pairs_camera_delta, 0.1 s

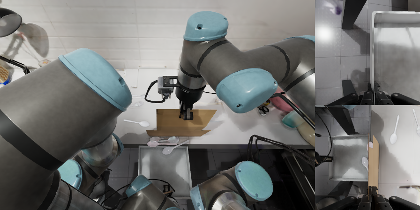R 88 34 534, -1 58 82, -1 -82 58, 3. L 38 430 710, -1 33 94, 0 -94 33, 4. Camera 750, 1 -61 -80

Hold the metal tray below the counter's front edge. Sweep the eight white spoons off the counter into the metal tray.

R: position x=+1 y=+40 z=-28 rotation rx=-0.1 ry=+0.1 rz=+0.0 grip=-3 | L: position x=+0 y=+0 z=+0 grip=-4
